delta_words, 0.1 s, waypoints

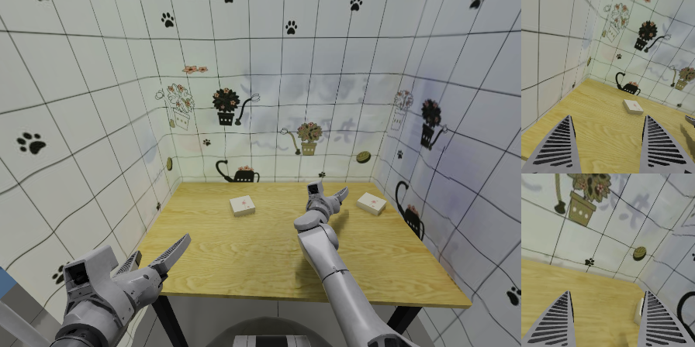R 281 511 693, 46 24 86, 84 -45 -32, 119. L -238 412 340, -1 34 94, 94 -31 13, 118. Base. Camera 596, 0 52 85, 100 1 0

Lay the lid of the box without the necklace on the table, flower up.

R right 60 down 10 near 10 cw 11 tipleft 12 L right 0 B499500500
